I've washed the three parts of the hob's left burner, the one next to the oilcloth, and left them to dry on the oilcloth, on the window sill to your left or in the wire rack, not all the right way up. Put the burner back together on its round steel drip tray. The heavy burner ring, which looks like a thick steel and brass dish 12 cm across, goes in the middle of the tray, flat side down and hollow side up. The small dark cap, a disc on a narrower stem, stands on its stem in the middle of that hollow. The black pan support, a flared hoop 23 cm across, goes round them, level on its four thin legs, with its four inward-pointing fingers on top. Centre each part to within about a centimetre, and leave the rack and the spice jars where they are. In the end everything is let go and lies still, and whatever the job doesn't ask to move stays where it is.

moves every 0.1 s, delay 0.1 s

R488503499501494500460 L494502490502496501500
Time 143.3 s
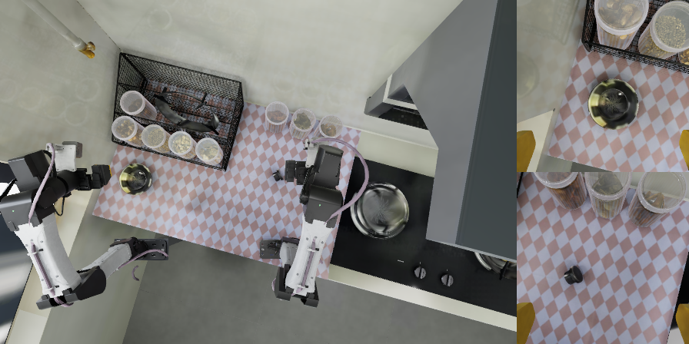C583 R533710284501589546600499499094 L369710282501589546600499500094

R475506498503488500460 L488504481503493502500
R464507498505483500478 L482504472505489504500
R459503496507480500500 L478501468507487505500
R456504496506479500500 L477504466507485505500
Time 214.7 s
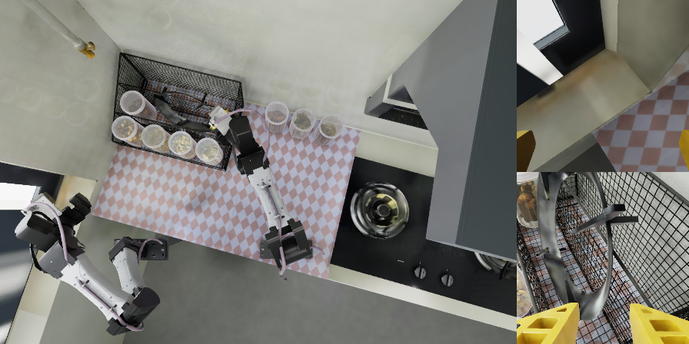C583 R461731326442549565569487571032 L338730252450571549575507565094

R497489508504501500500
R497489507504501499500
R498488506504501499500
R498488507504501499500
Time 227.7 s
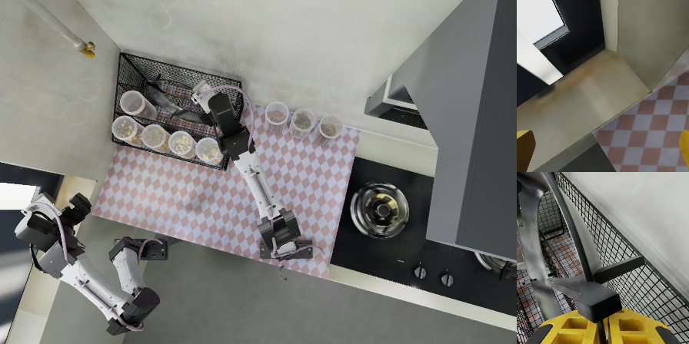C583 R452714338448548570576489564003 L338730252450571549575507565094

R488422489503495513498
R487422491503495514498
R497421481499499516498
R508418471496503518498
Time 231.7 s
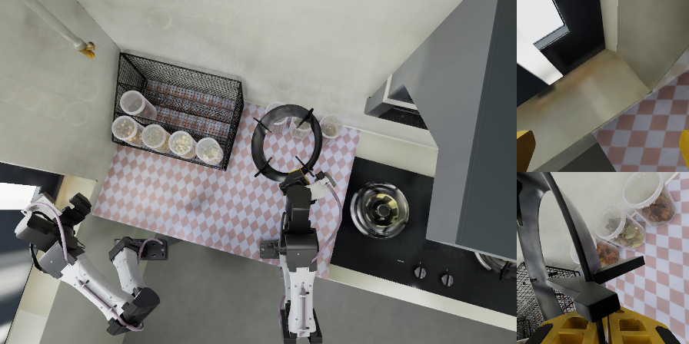C583 R526707278514561578555561442003 L338730252450571549575507565094

R513501482507515514498
R514501480507516514498
R517503480507518514498
R513501483507515513498
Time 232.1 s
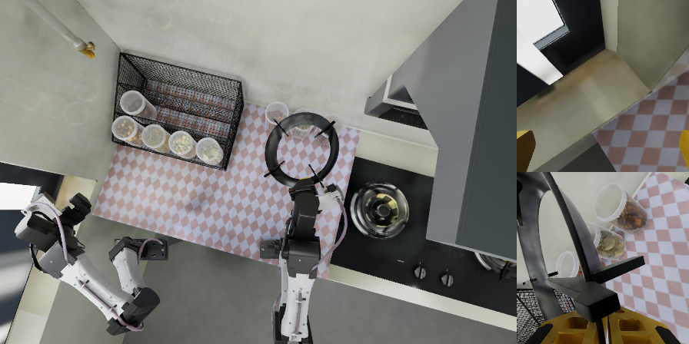C583 R534711272525562574540563433003 L338730252450571549575507565094

R514502483507516512498
R516503483508518512498
R523506479509522512498
R526507478510524511498
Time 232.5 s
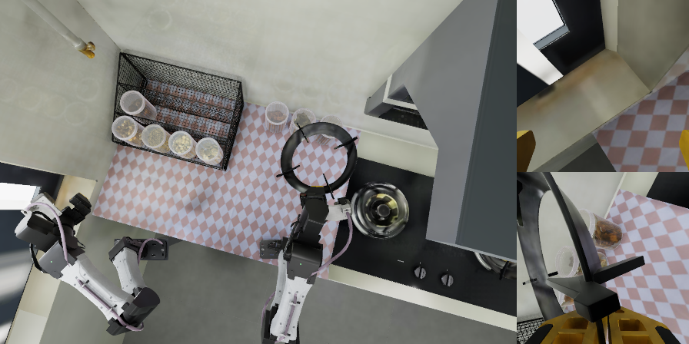C583 R543715265537564567522564427003 L338730252450571549575507565094

R526506480512524511498
R525504485514523510498
R525503488516522509498
R526504489517521509498
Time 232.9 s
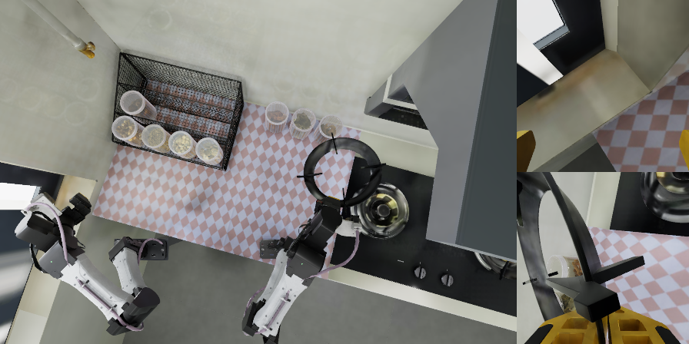C583 R557722256554565553494567426003 L338730252450571549575507565094

R514500494515513507498
R514501496516511507498
R518502497517512506498
R516501498516511505498
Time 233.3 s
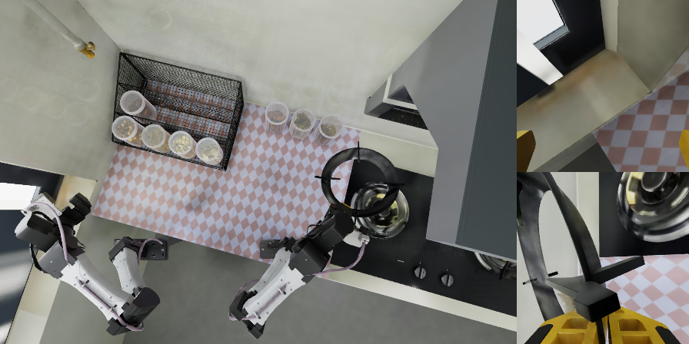C583 R565726251561565546478569431003 L338730252450571549575507565094

R518505497515511506498
R521509498515511506498
R524509498516512506498
R525511496516513506498
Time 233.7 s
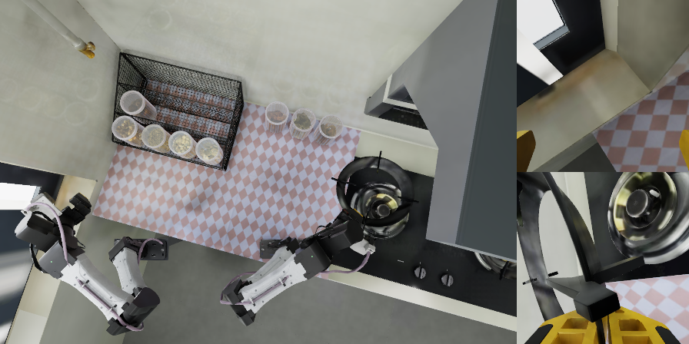C583 R574730246567563538466573441003 L338730252450571549575507565094

R525512495518513506498
R521508497518511505498
R517507498517510503498
R514506501516507502498
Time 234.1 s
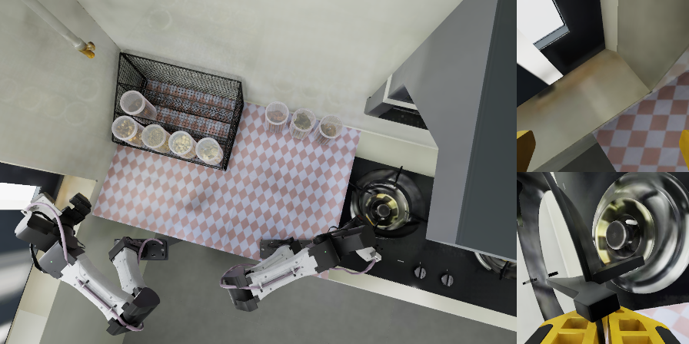C583 R584739240570566529451573452003 L338730252450571549575507565094

R511507502515506502498
R509505503515505502498
R508501506514503501498
R506497507514502500498
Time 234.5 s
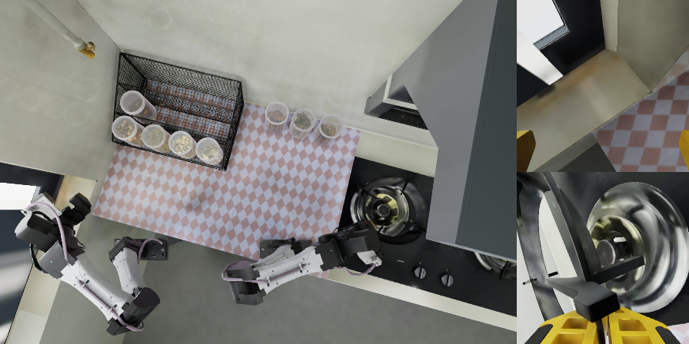C583 R588745237571567524445573460003 L338730252450571549575507565094

R504496509513500499498
R501496510512499499498
R500496511511499499498
R500496511511499499498
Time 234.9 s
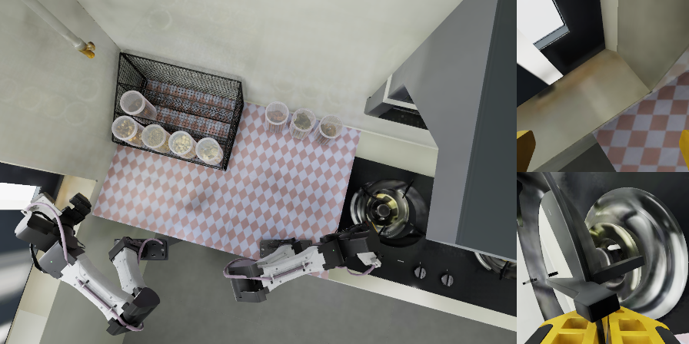C583 R590748235571567523443573463003 L338730252450571549575507565094

R501496511511499499498
R501494511511499498498
R501491511510498498498
R501489511510498498498
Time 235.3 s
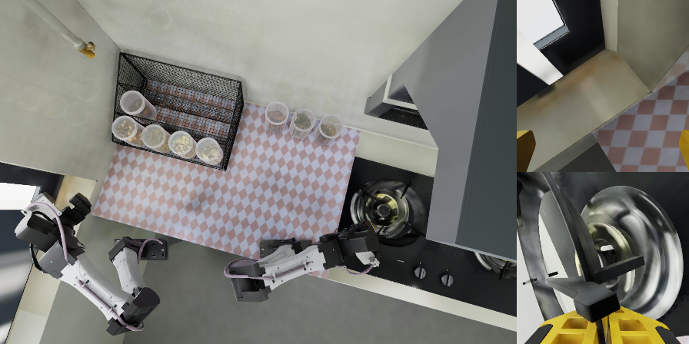C583 R590751235570568523441573464003 L338730252450571549575507565094

R502487511510498498498
R501486511510498497498
R501486511511498497498
R501485511511498497498
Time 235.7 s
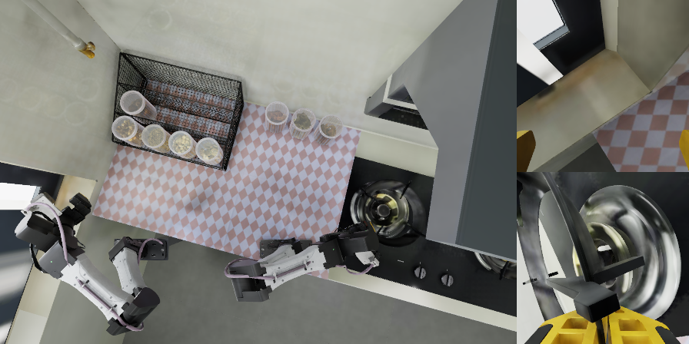C583 R590751235570568523441572464003 L338730252450571549575507565094

R501485511511498497498
R501485512510498497498
R501485512510498497498
R501485512511498497498
R501485512511498497498
R501485512510498497498
R501485512510498497498
R502494516515497495498
R502502520520496494498
R500516519519495496498
R498523515516495499498
R498517513513496500498
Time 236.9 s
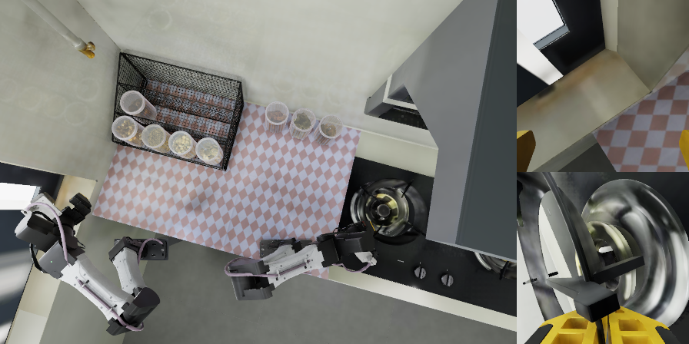C583 R591759237573562528446578470003 L338730252450571549575507565094

R498513513512496500498
R500507514512496499498
R501501514511496498498
R500500513511496499498
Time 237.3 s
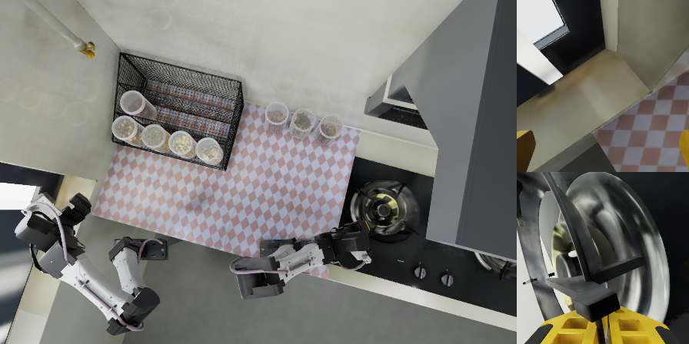C583 R591766237573562529445578471003 L338730252450571549575507565094

R500499513510496499498
R500496513511496498498
R500492513510496498498
R499491512510496499498
